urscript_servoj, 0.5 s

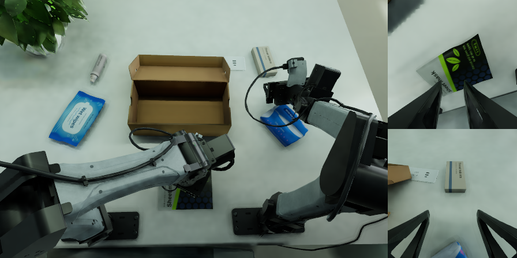R joints -19 96 44 8 -21 -18, 411 -308 64, 76 12 -64, 15 -99 -1, 86. L joints -65 89 57 -58 0 -35, 107 2 55, -1 1 -100, -50 -86 0, 41. Camera -1 14 699, 38 -6 -92, -3 -100 5
servoj([-0.3356, 1.6675, 0.7728, 0.1391, -0.3720, -0.3202]) # right
rq_move(32) # right
servoj([-1.1271, 1.5586, 0.9874, -1.0119, -0.0016, -0.6046]) # left
rq_move(148) # left

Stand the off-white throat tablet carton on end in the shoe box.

servoj([-0.2720, 1.8606, 0.9866, 0.1508, -0.3196, -0.2585]) # right
rq_move(33) # right
servoj([-1.1230, 1.5918, 0.9307, -0.9203, 0.0034, -0.6008]) # left
rq_move(152) # left
